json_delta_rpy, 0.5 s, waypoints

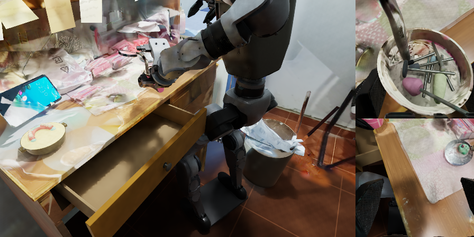R 189 17 271, 3 81 -59, 100 -4 -1, 82. L 69 271 162, 75 -11 -65, -24 -96 -12, 68. Camera -422 548 467, 63 -47 -62, -59 -81 0

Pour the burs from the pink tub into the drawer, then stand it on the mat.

{"right": {"position": {"x": 0.1, "y": 0.0, "z": 0.2}, "rotation": {"roll": 0.0, "pitch": 0.0, "yaw": -0.1}, "grip": 1.00}, "left": {"position": {"x": -33.6, "y": 19.0, "z": -2.1}, "rotation": {"roll": 2.1, "pitch": 1.5, "yaw": 6.8}, "grip": 0.33}}
